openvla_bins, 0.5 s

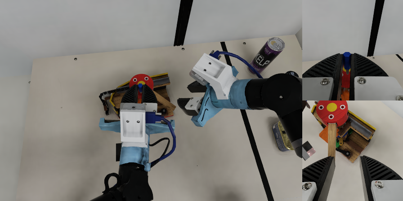R 95 -13 544, -51 -1 86, 59 -73 34, 38. L -26 -24 512, 4 -84 54, 100 3 -2, 11. Camera 710, 0 -39 -92

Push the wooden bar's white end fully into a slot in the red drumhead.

158 133 133 145 112 137 133 131 119 140 128 127 129 0
